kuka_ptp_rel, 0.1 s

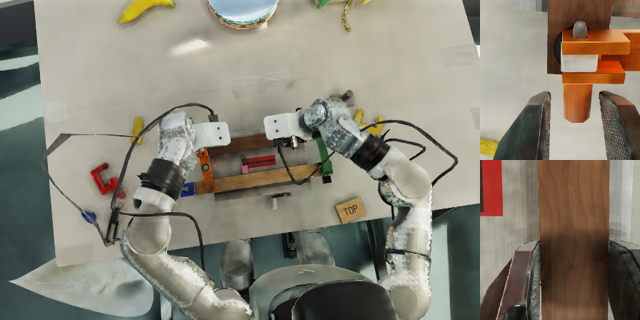R joints -89 -34 74 27 32 35 63, 338 -15 83, -2 42 -91, 100 5 1, 30. L joints -104 61 -103 19 -32 29 -70, 325 193 111, 0 0 -100, -100 -9 0, 23. Camera 176 101 833, 16 -2 -99, -10 -99 0

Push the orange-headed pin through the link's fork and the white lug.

R: GRIP(0.0)
L: PTP_REL {A1 -2.32, A2 2.49, A3 -0.37, A4 -3.62, A5 1.21, A6 -1.07, A7 -1.42}
L: GRIP(24.2)
